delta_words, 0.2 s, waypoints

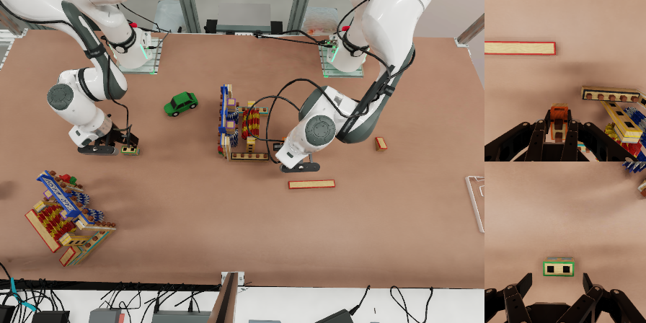R -478 864 359, 0 100 0, -100 0 3, 87. L 176 810 322, -1 97 24, -100 0 -4, 32. Camera 935, 0 95 32, 100 0 0

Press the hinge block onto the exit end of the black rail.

R right 0 tipaway 0 open 1 L left 53 down 16 away 6 tipaway 1 cw 2 close 32
